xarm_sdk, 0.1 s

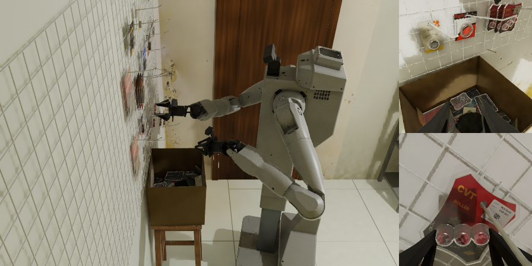R 677 160 1362, 96 27 10, 17 -80 58, 54. L 426 275 1247, 92 -29 -28, -30 -95 -1, 32. Base. Camera 104 1746 2355, 17 -81 -56, -98 -21 0
right.set_servo_cartesian([676.6, 159.8, 1361.7, 80.0, -54.1, 114.1])
right.set_gripper_position(512)
left.set_servo_cartesian([426.2, 275.3, 1246.9, -178.3, -73.9, -19.2])
left.set_gripper_position(304)
base.move(0.0, 0.0, 0.0)

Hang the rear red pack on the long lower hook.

right.set_servo_cartesian([652.1, 154.0, 1363.7, 79.8, -54.2, 114.2])
right.set_gripper_position(453)
left.set_servo_cartesian([426.2, 275.5, 1246.9, -178.0, -73.8, -19.5])
left.set_gripper_position(302)
